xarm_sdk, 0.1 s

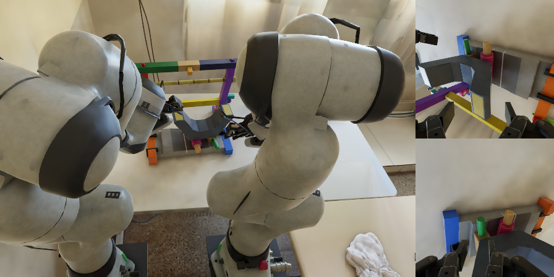R 386 -227 140, 35 46 -82, -20 89 41, 33. L 412 -15 220, 42 -47 -77, -7 83 -55, 72. Camera -317 -1 922, 66 -13 -74, -12 -99 7
right.set_servo_cartesian([386.4, -227.0, 140.3, 153.4, 23.7, -178.4])
right.set_gripper_position(318)
left.set_servo_cartesian([411.9, -14.7, 220.3, -144.6, 18.6, -162.5])
left.set_gripper_position(694)

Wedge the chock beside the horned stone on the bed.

finish()
